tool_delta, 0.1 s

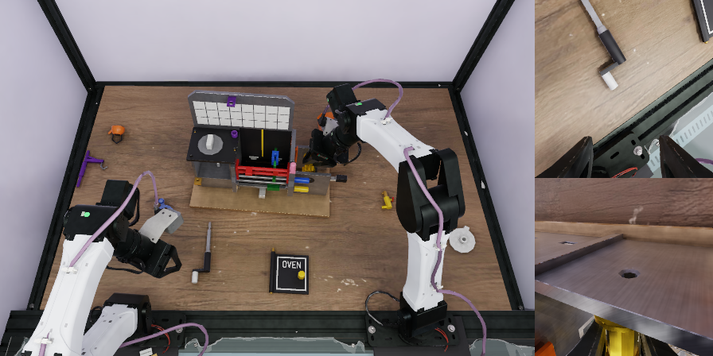R 117 884 578, -45 89 7, 89 46 -9, 19. L -203 836 290, 42 91 4, 81 -36 -46, 43. Camera 979, 1 86 51, 100 -1 0

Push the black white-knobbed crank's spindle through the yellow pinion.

R499502501500500500498 L490480525528486479499
